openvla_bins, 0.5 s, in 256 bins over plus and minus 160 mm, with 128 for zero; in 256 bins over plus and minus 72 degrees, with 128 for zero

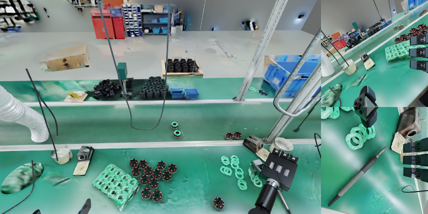R 523 314 770, 16 69 70, -97 23 0, 97, tips -110 -48 141, -145 -155 136, -122 -178 135, -95 -196 128. L -408 394 576, -30 -32 90, 95 -18 25, 114, tips -111 41 144, -161 174 130, -136 197 130, -109 215 122. Base. Camera 816, 0 -75 -66

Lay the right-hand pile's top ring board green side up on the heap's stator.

137 129 129 130 132 131 215 128 128 128 128 128 128 128 128 128 128 128 128 128 128 128 128 128 128 255 128 128 128 128 128 128 128 128 128 128 128 128 128 128 128
